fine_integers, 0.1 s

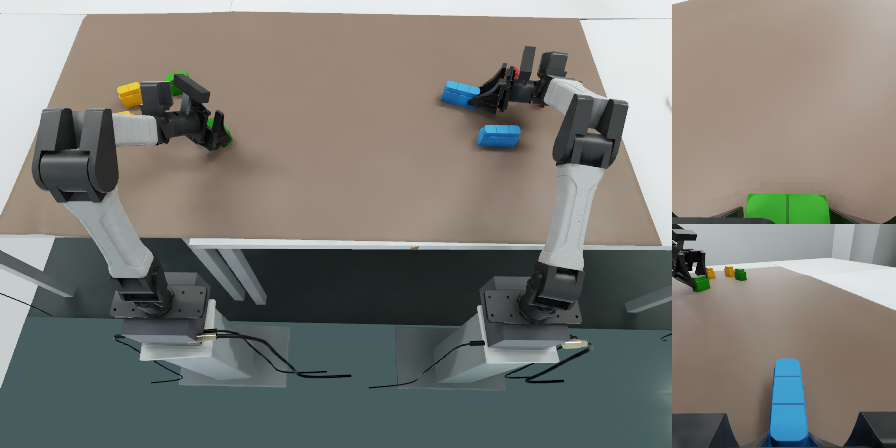R 573 -350 24, 31 94 -18, 95 -31 -2, 28. L 445 340 23, 64 -51 -58, -62 -79 1, 73. Camera -222 18 860, 44 1 -90, 1 -100 0
57271,-34982,2382,-15969,-11385,-13159,2850,44478,33958,2326,24055,-8256,12387,7286

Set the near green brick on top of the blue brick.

57048,-34663,5683,-15993,-11381,-13133,0,44477,33959,2329,24052,-8259,12397,7286
